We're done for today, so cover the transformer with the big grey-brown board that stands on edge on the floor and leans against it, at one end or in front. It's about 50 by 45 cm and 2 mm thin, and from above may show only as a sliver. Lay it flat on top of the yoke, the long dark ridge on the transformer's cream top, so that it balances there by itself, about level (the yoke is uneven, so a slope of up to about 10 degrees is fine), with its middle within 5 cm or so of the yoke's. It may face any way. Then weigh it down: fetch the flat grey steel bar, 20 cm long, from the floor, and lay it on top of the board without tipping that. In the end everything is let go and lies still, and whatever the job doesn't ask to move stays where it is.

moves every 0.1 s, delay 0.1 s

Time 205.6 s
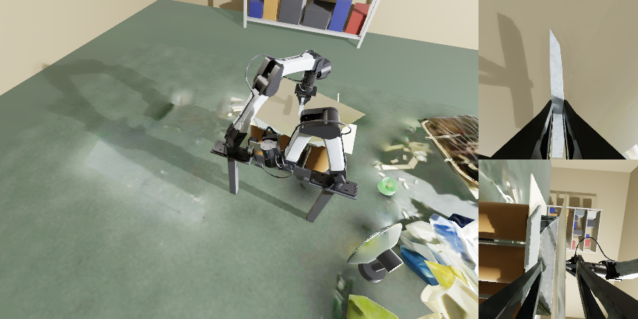C554 R533697436502504600494400504051 L580694480501600506596501474017

R496498502501503501500 L498504497
R496496502501503503500 L499501497
R496495502502503504500 L499500497
R496496502501503504500 L499498497
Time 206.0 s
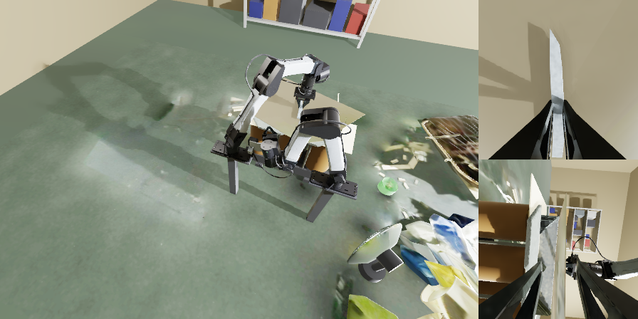C554 R533698436502505600492400505051 L580698480500600506596502474017

R496496502501503503500 L499498497503500500490
R496497502501503502500 L499498497
R495494502502503504500 L499498496
R495494502502503504500 L498498496
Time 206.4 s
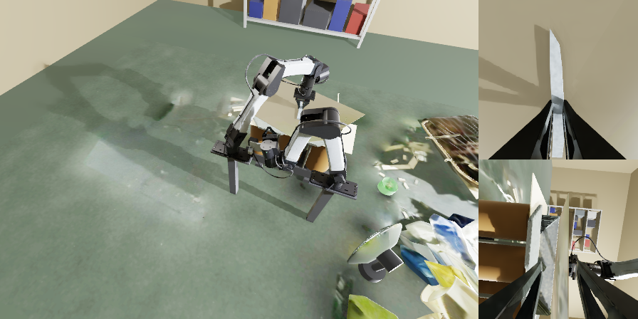C554 R533698436502505600491401505051 L580699480500600506596501474017

R496495502501503503500 L499498496
R496497502501503502500 L499498496
R496496502502503503500 L499498496
R495494502502503505500 L499498496
